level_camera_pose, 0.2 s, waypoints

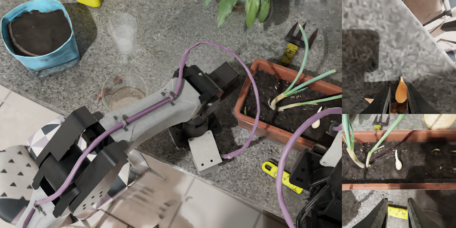R 269 646 149, 28 69 66, 92 0 -40, 20. L 56 831 210, 9 98 -19, -92 0 -39, 16. Camera 854, 0 95 32, 100 0 0
R567661287528569566592500460020 L514708303509598481408500461016

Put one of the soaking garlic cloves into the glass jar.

R567661287529569566592500460020 L513709304507598483408499461010
